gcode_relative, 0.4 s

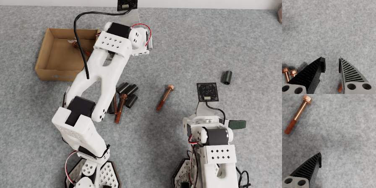R 119 -118 45, 48 3 -88, 2 -100 -2, 111. L 258 9 140, 46 -18 -87, -2 -98 19, 20. Camera -64 5 566, 44 2 -90, 1 -100 -2

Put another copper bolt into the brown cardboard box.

T2 G91 G1 X-50.3 Y-46.4 Z-53.9 A4.6 B-2.6 C-23.9 S21.0
